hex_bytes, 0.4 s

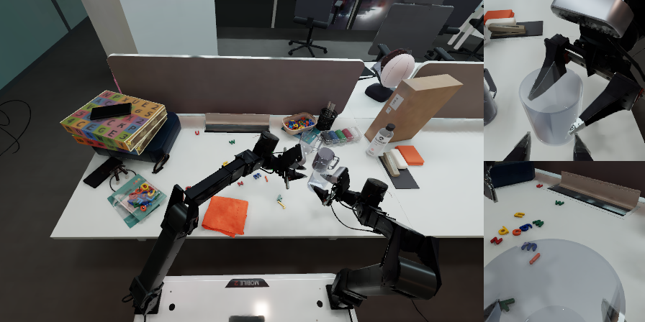R 307 675 441, -69 22 69, 71 1 71, 65. L 234 616 439, 93 36 -4, -6 4 -100, 26. Camera 817, 2 79 62, 100 -3 0

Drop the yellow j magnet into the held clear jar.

800800800800800800B8E58586873C6926C494DB42
